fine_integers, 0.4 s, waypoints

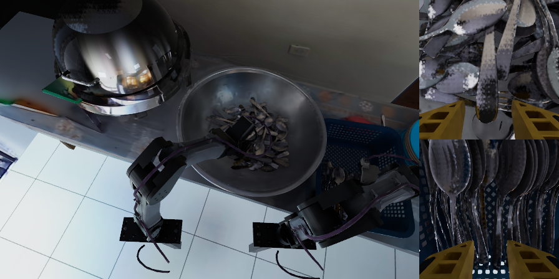R 123 -449 98, 15 -3 -99, -21 -98 0, 28. L 322 -74 60, 45 -27 -85, -55 -83 -2, 41. Camera -102 12 909, 46 3 -89, 4 -100 -1
12270,-44945,9826,30969,-3300,2420,2759,32167,-7447,5980,27763,-8428,7951,4123

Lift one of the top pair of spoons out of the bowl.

13507,-44490,16396,31127,-3181,2291,3292,33282,-8225,6660,27360,-8456,8245,4024
